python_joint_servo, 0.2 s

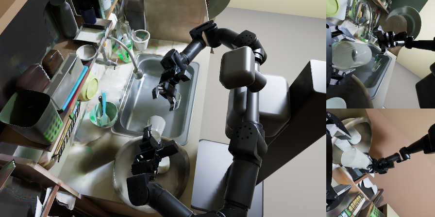R joints -52 -50 74 -111 -18 -27 18, 356 51 388, 0 100 0, 70 0 72, 107. L joints -57 79 -72 -105 19 -45 -41, 370 174 366, 5 -91 -42, -57 32 -76, 70. Camera 237 624 1336, 11 -51 -85, -98 -21 0
right.servo_j([-0.900, -0.880, 1.298, -1.938, -0.314, -0.474, 0.316])
right.gripper.move(0.107)
left.servo_j([-1.000, 1.387, -1.261, -1.837, 0.332, -0.787, -0.716])
left.gripper.move(0.070)

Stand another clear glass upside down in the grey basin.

right.gripper.move(0.106)
left.servo_j([-1.055, 1.415, -1.244, -1.865, 0.351, -0.681, -0.873])
left.gripper.move(0.055)
